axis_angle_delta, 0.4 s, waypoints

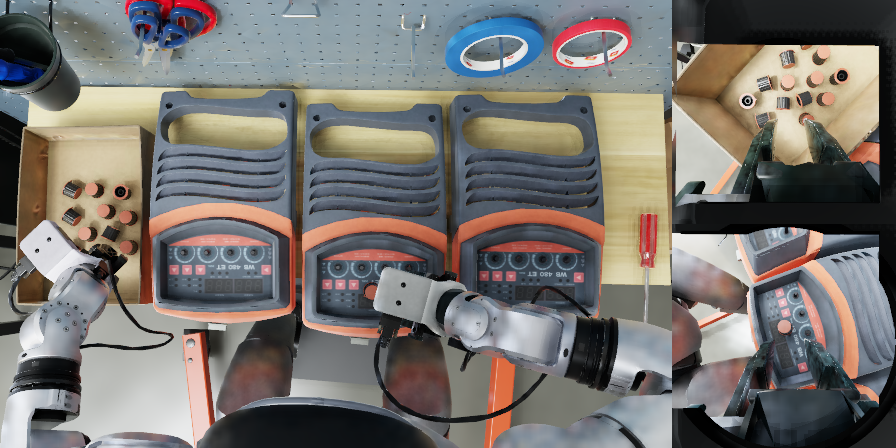R 139 -62 122, 13 55 -83, 97 -24 0, 35. L 172 352 60, 29 27 -92, 72 -69 3, 31. Camera 153 0 855, 10 2 -99, 3 -100 -2

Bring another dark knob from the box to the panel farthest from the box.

right position: -0.4 0.4 0.0; rotation: 0.49 0.23 0.84 0.7; gripper: 3.6
left position: -0.3 0.9 -0.1; rotation: 0.95 0.16 0.25 2.0; gripper: 3.1
